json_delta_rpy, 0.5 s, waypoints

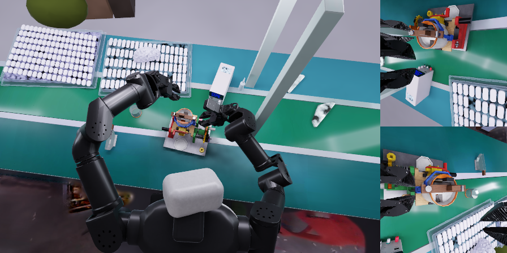R 516 -32 185, 15 59 -79, 98 -21 3, 18. L 607 84 288, 19 -41 -89, 98 4 19, 18. Camera 49 -5 1389, 34 2 -94, 5 -100 0

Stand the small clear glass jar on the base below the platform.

{"right": {"position": {"x": 0.0, "y": 0.1, "z": 0.1}, "rotation": {"roll": 0.2, "pitch": 0.2, "yaw": 0.4}}, "left": {"position": {"x": 24.7, "y": 28.4, "z": -57.3}, "rotation": {"roll": -10.5, "pitch": 3.4, "yaw": 18.3}}}
